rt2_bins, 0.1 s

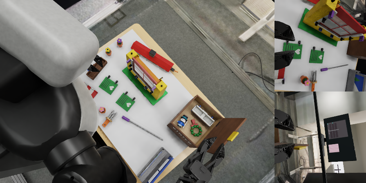R 358 -416 341, 97 15 -19, 12 -98 -14, 30. L 199 169 173, 24 -59 -77, -93 -37 0, 22. Camera 117 -236 1142, 15 19 -97, 78 -62 0

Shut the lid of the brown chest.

0 128 124 127 129 126 128 170 128 128 128 128 128 128 196
